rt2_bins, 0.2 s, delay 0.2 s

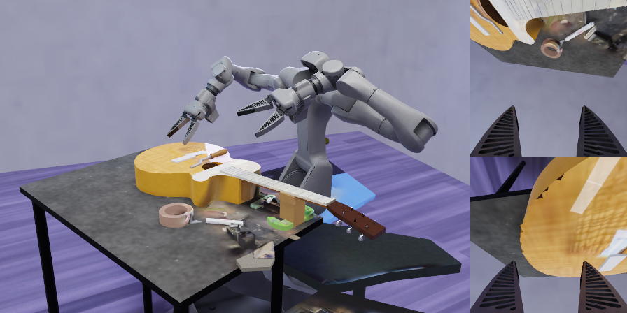R 490 -244 134, 68 20 -70, -28 96 0, 119. L 367 270 331, 92 0 -40, -13 95 -29, 119. Camera 942 1755 796, -31 -89 -34, -94 33 0

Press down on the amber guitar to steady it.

0 128 128 128 128 128 128 3 129 127 127 126 128 128 2
